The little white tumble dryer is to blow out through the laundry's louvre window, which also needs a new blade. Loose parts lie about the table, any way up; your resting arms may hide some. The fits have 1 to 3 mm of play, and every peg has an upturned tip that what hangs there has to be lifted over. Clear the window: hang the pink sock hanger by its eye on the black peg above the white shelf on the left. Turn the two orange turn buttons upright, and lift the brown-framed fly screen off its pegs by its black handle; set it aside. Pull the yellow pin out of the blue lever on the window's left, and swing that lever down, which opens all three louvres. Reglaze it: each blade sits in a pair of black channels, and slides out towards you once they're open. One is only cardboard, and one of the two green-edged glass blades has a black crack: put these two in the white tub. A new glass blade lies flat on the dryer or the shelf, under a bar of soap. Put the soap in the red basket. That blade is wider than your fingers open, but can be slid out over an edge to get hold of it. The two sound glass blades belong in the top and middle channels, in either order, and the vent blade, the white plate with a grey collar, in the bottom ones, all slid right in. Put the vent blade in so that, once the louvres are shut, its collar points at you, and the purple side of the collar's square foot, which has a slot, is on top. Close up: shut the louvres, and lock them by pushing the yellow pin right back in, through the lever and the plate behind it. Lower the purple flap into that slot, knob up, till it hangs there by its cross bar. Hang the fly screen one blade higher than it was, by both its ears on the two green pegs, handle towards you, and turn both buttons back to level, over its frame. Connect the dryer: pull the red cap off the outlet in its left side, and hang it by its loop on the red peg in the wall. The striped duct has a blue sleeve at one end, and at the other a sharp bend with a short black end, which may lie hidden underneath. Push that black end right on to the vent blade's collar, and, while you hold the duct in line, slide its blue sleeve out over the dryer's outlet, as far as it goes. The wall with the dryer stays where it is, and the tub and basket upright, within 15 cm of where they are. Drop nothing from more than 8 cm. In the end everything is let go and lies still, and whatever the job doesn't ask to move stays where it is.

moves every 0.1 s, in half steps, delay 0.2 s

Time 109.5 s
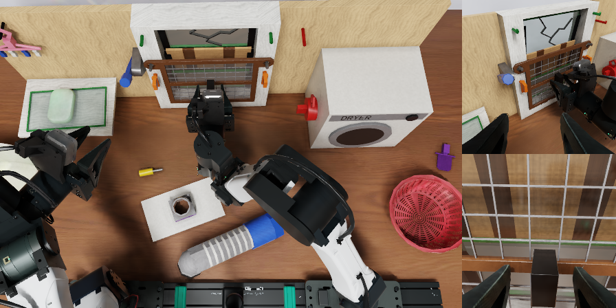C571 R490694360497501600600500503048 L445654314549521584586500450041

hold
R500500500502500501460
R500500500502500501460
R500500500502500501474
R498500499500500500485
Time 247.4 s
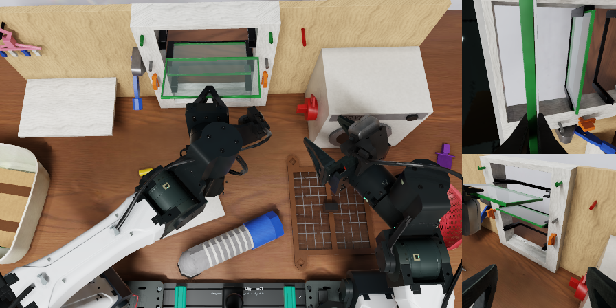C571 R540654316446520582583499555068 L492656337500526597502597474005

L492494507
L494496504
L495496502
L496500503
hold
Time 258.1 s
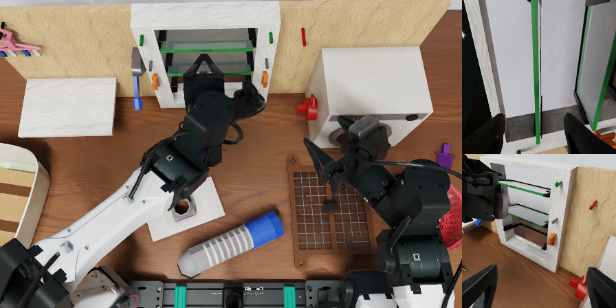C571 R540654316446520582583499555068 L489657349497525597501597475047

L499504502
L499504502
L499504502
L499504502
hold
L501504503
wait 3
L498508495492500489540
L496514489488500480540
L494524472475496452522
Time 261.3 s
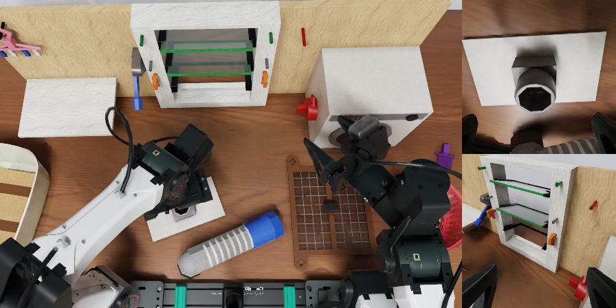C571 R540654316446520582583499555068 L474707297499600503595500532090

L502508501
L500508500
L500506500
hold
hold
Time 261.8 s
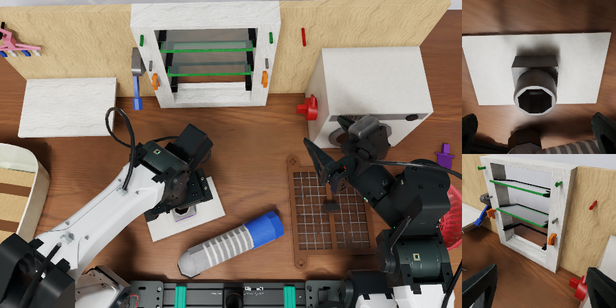C571 R540654316446520582583499555068 L474708297499600501594500535090

hold
hold
hold
L500512500
L498524499
L496538498
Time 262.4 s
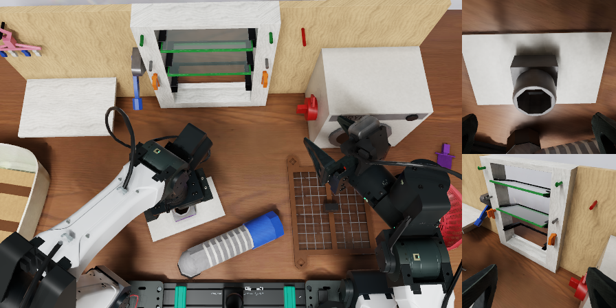C571 R540654316446520582583499555068 L474708297500600500594500535090

L496544496
L497542496
L497536496
L498532499
L499530497
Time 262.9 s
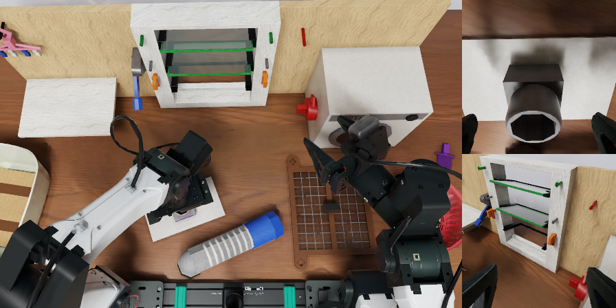C571 R540654316446520582583499555068 L474717297500600501593500536090

L497530496
L497530496
L499526497
L499522497
L498512499
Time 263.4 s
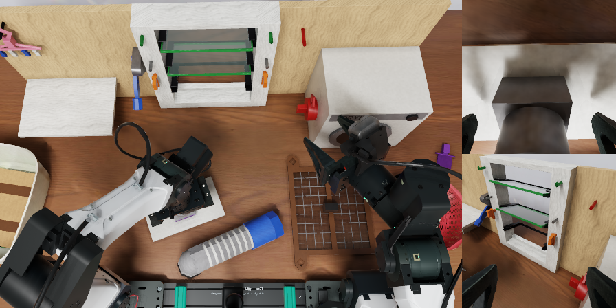C571 R540654316446520582583499555068 L473723297500600501593500536090

L498504499
hold
hold
L502500501500500500460
L502498501500500500460
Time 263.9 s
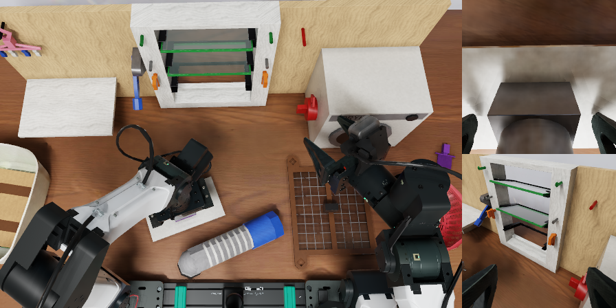C571 R540654316446520582583499555068 L473726296500600500593500536090

L502498501500500500460
L502498501500500500460
L502498501500500500460
L502498501500500500460
R487510507494500508466 L502482501500500500460
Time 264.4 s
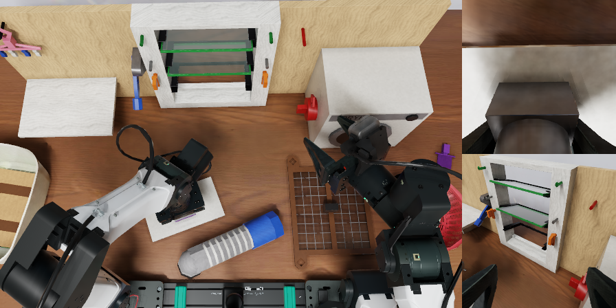C571 R540654316446520582583499555068 L473726296500600500593500536050

R475522514486498515466 L502464501
R441556524463496533483 L508434520504484488490
R417590532443498545500 L517406542511468474490
R397614522428502553500 L534396578518444451490
R393622511421506554500 L545402597519428436490
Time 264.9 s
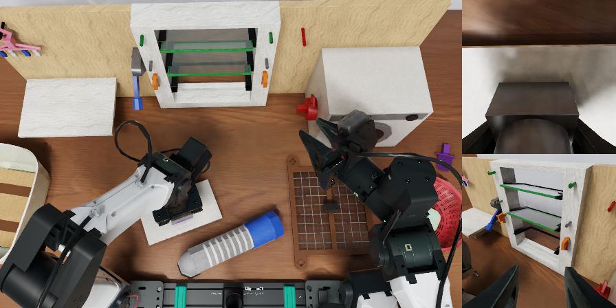C571 R532656318440520577580510560034 L472722295499600495592502539050

R397620490420512551500 L548408600512428423490
R402616477422514548500 L553404603510432413490
R421602471431516539500 L553400594511448416490
R441590470439518532500 L551400580510462422490
R464564477455518522500 L544412556510478440490
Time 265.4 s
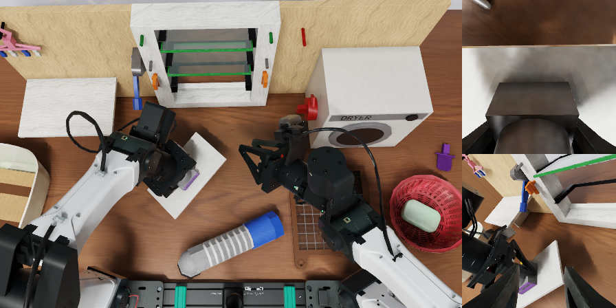C571 R507679317428533561567557548034 L476709314535593513560467573050

R480546483468514515500 L534424540510486454490
R496528494479512510500 L527438523508494471490
R503518499488508505500 L520450514508498479490
R504512500493506501500 L514456512507500486490
R503512499496504500500 L512456513510500489490
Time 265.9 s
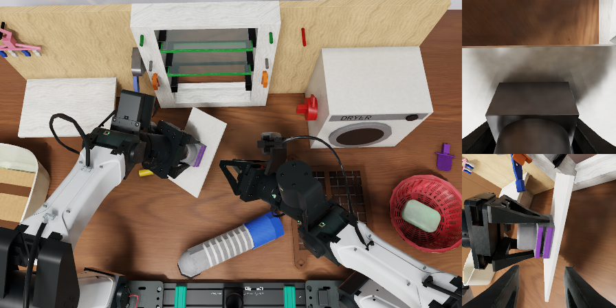C571 R499688312427538557561574528034 L481702323557579523536452580050

R503512499 L511458514510500489490
R503510499 L511458514512500490490
R504510497 L509462513511500492490
R503506499 L506470510509500496490
L502484505
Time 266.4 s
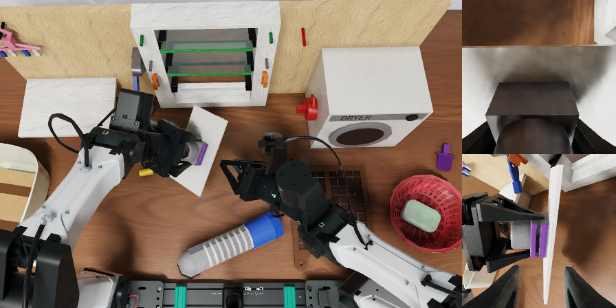C571 R500689313428539557561575526034 L482699324560577523534450580050

L499496502
hold
hold
R493504505
R486506511502498501500
R479510514501496503500
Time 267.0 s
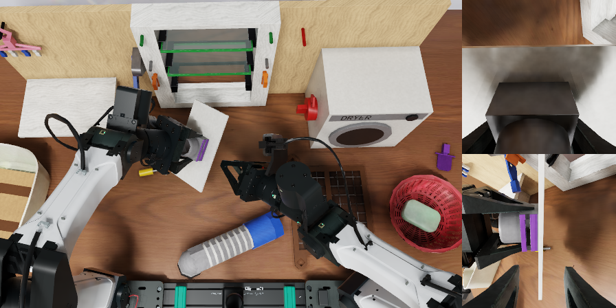C571 R500690313428539558561575525034 L482696325561575526533447578050

R475506519503496504500
R473504518
R470498519
R468490519503496504500
R466482523504496506500
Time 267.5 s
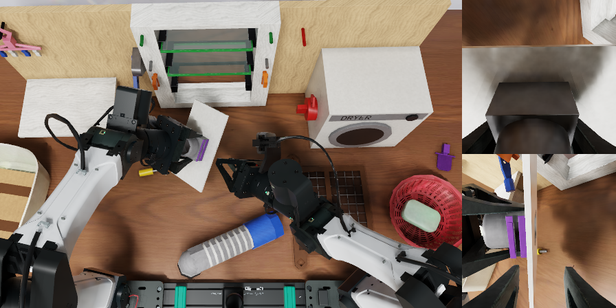C571 R497695315428540557561575525034 L482696325561575526533447578050

R465482525504498506500
R465484525504498504500
R468486524504498504500
R472486524504500504500
R479482519
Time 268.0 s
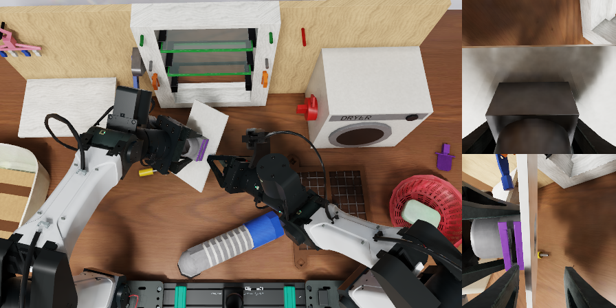C571 R492697318427540556561575526034 L482696325561575526533447578050

R484478514
R487476512504500504500
R489476512504500504500
R489476512504500504500
R489476512504500504500
R491482509
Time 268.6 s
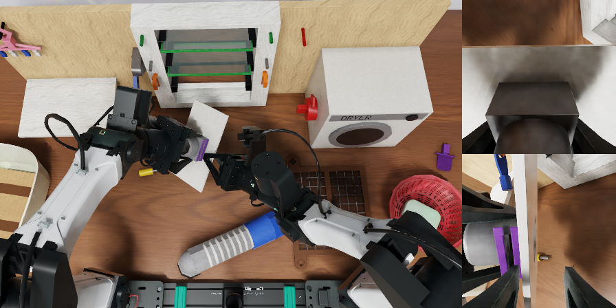C571 R490697319427539556561575526034 L482696325561575526533447578050

R496492504
hold
hold
R500500500500500500466
R500500500500500500466
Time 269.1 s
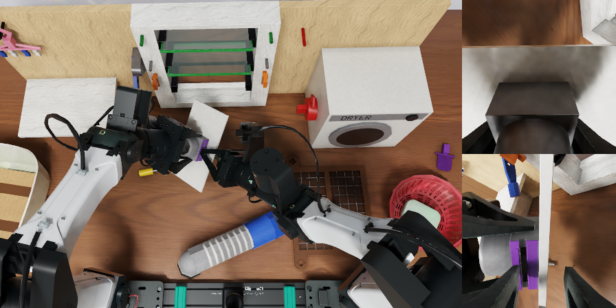C571 R489695321426537557559576527034 L482696325561575526533447578050

R500500500500500500490
hold
hold
hold
L501502498500502500540
L501502498500502500540
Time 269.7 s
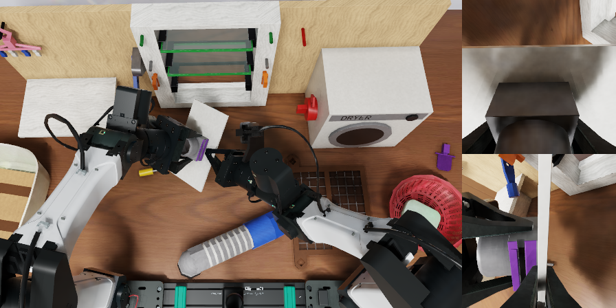C571 R489695321427537557560576527005 L482696325561575526533447578050

L501502498500500500532
hold
hold
L499502497
L499504497
